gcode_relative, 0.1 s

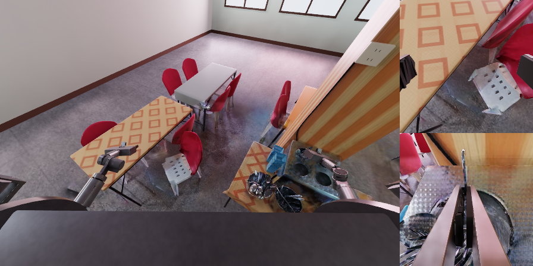R 632 -828 313, 84 -14 -52, -27 -94 -19, 2. L 640 535 337, 74 0 -67, 3 -100 3, 96. Base. Camera 60 -1 1200, 64 1 -77, 1 -100 0

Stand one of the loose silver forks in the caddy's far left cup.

T1 G91 G1 X1.0 Y0.0 Z-5.7 A0.0 B0.0 C0.0 S0.0
